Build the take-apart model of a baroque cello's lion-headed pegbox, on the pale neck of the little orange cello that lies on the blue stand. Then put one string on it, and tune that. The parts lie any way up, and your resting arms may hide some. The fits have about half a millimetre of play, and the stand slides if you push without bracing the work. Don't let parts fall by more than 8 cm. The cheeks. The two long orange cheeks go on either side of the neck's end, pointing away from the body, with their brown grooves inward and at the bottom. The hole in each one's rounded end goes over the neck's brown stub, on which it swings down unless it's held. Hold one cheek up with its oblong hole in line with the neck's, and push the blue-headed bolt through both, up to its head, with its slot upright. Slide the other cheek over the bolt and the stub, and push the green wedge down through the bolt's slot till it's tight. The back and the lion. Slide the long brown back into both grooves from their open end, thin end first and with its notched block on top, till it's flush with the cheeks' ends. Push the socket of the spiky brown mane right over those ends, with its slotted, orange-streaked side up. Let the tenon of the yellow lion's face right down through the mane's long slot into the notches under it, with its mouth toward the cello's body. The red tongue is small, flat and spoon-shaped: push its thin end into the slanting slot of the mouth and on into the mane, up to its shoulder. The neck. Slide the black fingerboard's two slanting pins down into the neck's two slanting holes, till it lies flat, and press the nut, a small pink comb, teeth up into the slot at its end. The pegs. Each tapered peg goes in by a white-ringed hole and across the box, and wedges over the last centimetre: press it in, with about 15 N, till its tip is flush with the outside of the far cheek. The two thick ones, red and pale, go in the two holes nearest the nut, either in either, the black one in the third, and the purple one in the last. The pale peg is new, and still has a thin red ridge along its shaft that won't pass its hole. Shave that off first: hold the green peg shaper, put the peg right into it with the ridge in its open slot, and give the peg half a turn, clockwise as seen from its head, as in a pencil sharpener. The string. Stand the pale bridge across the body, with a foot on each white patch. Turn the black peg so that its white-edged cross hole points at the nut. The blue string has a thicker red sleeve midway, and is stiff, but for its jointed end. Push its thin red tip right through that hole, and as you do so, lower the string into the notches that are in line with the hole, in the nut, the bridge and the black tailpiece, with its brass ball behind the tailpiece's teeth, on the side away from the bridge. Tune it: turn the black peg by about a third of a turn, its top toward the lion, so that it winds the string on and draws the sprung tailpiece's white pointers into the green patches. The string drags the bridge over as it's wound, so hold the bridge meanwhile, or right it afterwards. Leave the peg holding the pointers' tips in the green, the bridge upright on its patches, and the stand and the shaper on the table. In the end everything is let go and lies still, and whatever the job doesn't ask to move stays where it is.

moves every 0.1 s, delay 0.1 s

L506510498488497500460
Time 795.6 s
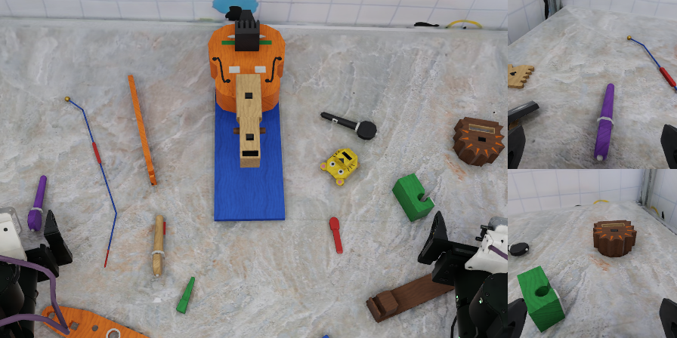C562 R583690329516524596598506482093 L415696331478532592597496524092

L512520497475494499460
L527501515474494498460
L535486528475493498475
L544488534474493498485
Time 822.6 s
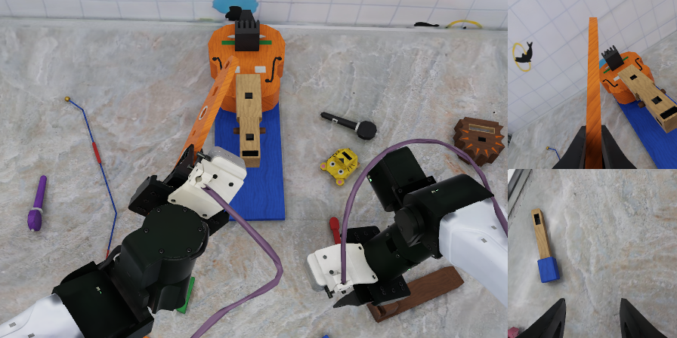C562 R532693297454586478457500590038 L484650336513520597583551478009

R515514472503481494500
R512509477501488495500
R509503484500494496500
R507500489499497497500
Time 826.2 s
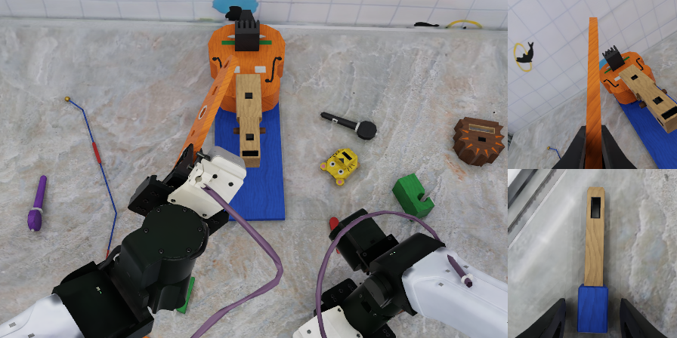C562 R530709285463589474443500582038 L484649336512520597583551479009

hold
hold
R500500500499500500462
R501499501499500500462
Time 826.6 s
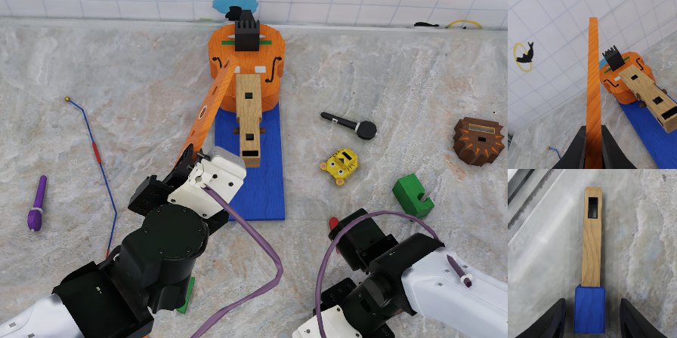C562 R530709285463589474443500582018 L484649336512520597583551479009

R501499501499500500482
R501499501499500500482
R504485496497500499482
R506472491495500497490
R503463496497500499490
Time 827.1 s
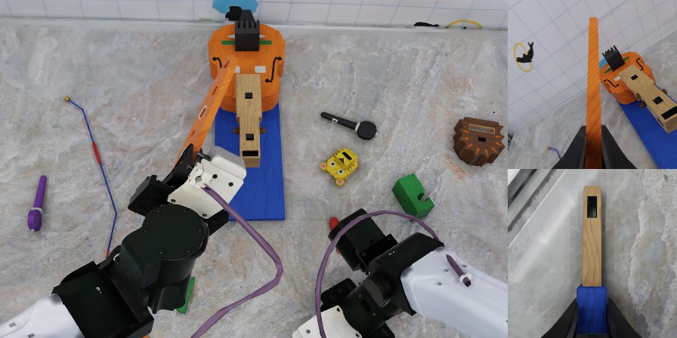C562 R530706284464589472443503582018 L484649336512520597583551479009

R499458503502500502490
R499468503502500502490
R501479499
R503487497
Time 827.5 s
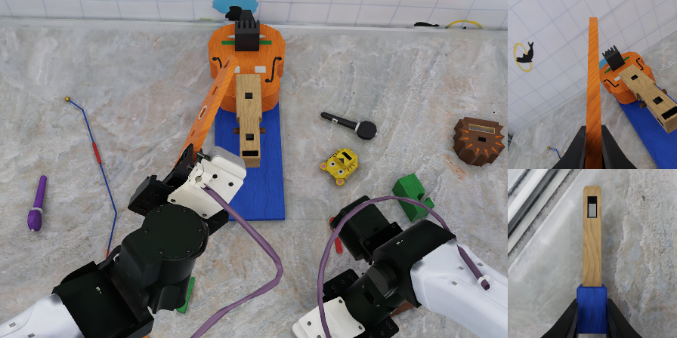C562 R529700286463589474443501582018 L484649336512520597583551479009

R503489498
R502489500
R501489500
R500490500
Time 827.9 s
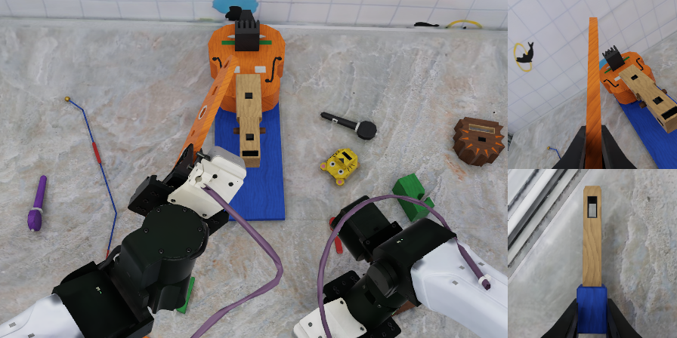C562 R530699285463589472443502582018 L484649336512520597583551479009

R500493500
R500496500
hold
hold
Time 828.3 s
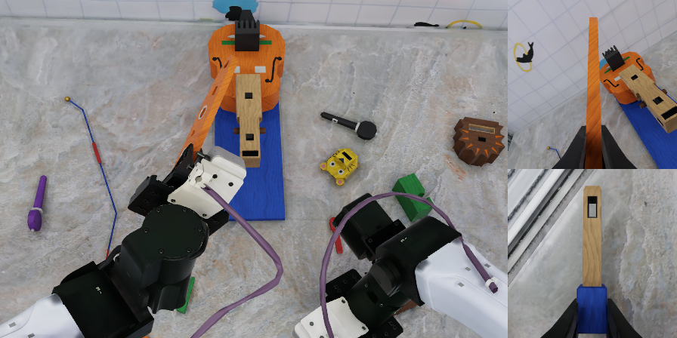C562 R530697285463589472443502582018 L484649336512520597583551479009

hold
R500500502
R500500502
hold
hold
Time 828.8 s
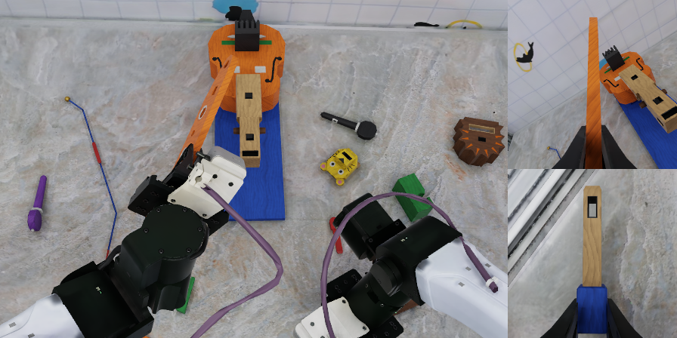C562 R530697285463589472443502582019 L484649336512520597583551479009

hold
R497495517505501509490 L501494498496499501492
R495489533510502517490 L502487496492497501492
R496482557517506526490 L509463498492494493492
R496477573522508531490 L515446499492491486492
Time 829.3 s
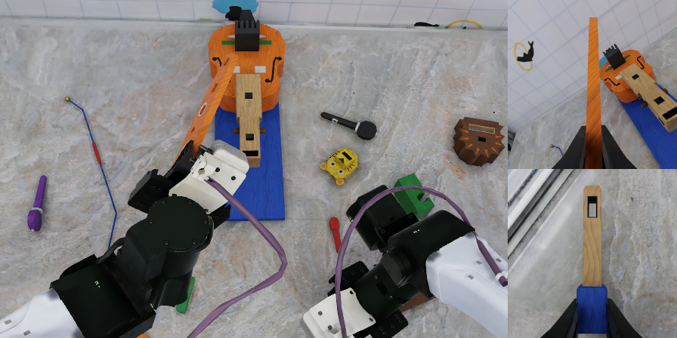C562 R531695292452585478448492585018 L485643336511524597584550478009

R498474583525510534490 L531465502493488477492
R499472587526511534490 L544496504492486473492
R501473587525511534490 L546545505490488477492
R502473588524511534490 L541570505491490482492
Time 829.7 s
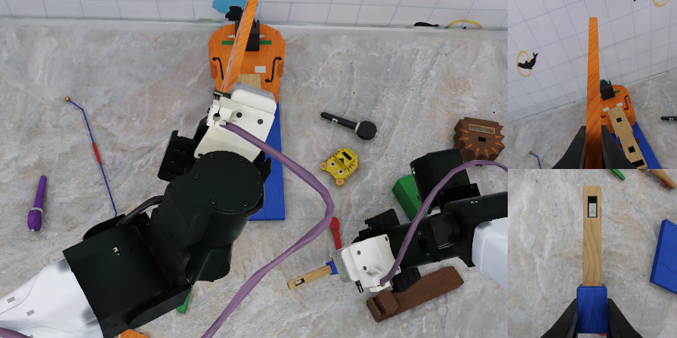C562 R535689316427568506471461587019 L499630338509524597596525485009

R504471585524511532490 L529578504494490484492
R505470582523511531490 L524577503497490484492
R505473569519510527490 L524579503498490484492
R505478559516509523490 L525579502498490485492
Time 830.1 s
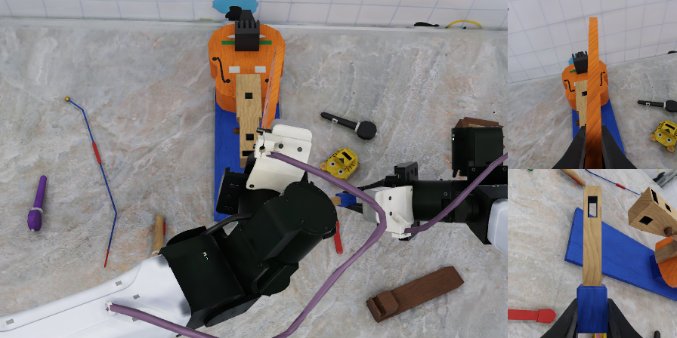C562 R538684339414542528497440580019 L508654338505531595599514491009

R503487542511506517490 L523574502499490486492
R502496529507505513490 L521569500499491488492
R501503514502503508490 L517555500500492489492
R500508505500502504490 L515543500501493491492
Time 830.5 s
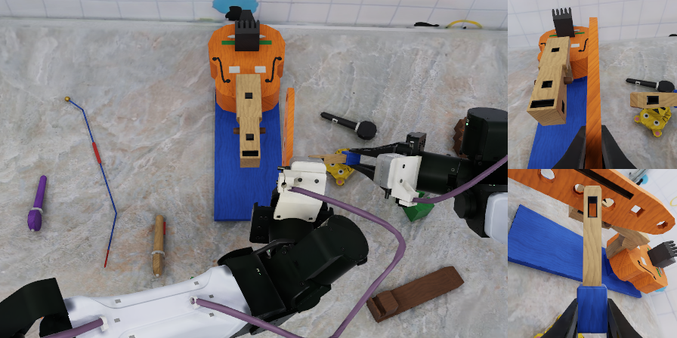C562 R540680350411528537510434574019 L516677338501534594600506496009

R500510500 L507525503502494492492
R500512499 L501512505502495493492
R500512499 L493505504503496495492
R500512499 L487504503502496497492
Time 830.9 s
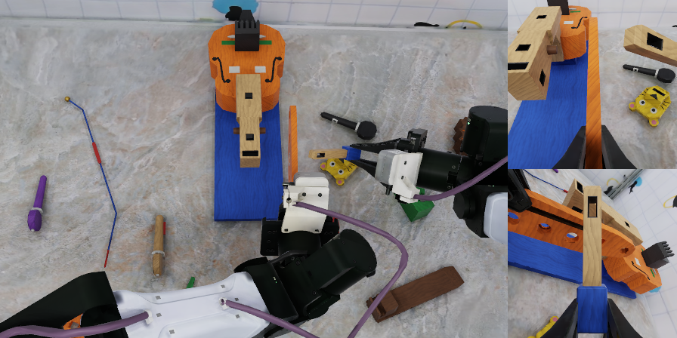C562 R540680350411527537510433574019 L518682338501534594600501499009

R500512499 L481507500501497499492
R500510500 L475508499500497501492
R500505501 L478503500501497500492
R500500502 L485495503502497498492
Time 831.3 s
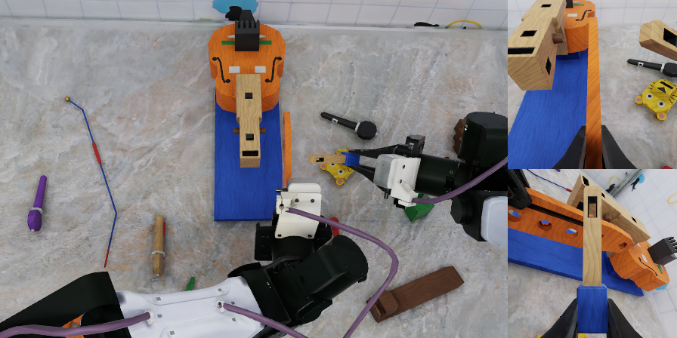C562 R540683350411527537512436576019 L514686338500535594600503499009

R500499502 L490491503502497497492
L491492503502497498492
L491493502502497498492
L491493502502498499492
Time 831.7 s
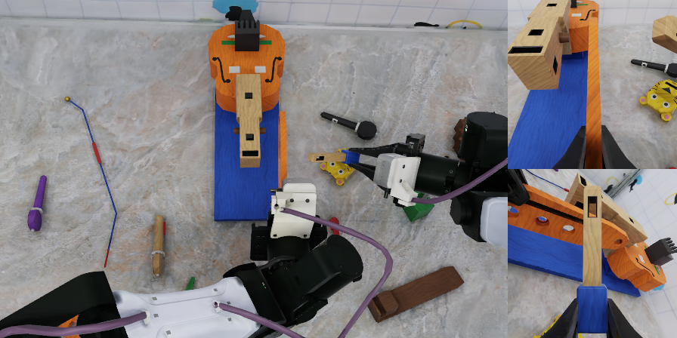C562 R540682350411526537512434574019 L514685338500535594600501500009

L491494502
L493497502
L496499501
L498502500
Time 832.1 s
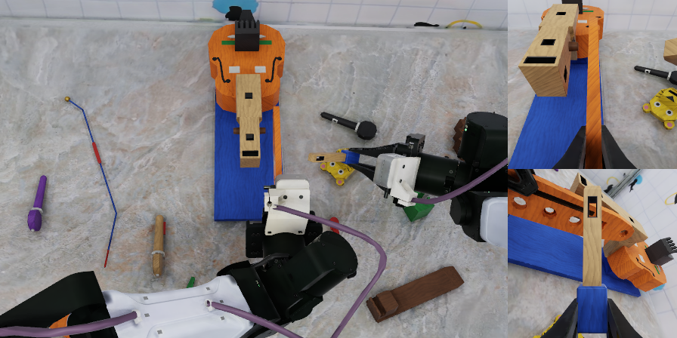C562 R540682350411526537512434574019 L512683339499533594600499502009

L499502499
hold
hold
hold
